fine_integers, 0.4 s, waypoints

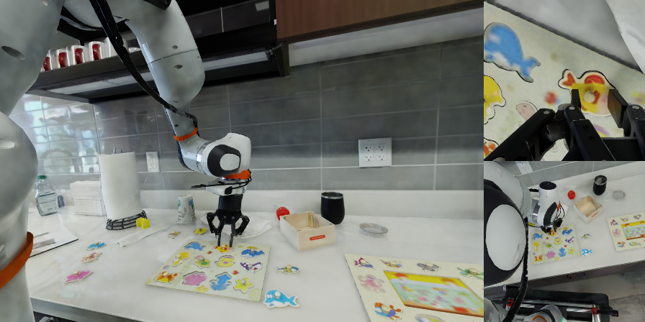R 488 29 28, -12 17 -98, 57 -80 -21, 30. Camera -8 -313 352, 88 46 -11, 46 -89 -7
48824,2882,2782,-27990,-8976,873,3020

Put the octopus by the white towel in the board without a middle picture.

48465,3431,6894,-29345,-11047,118,3017
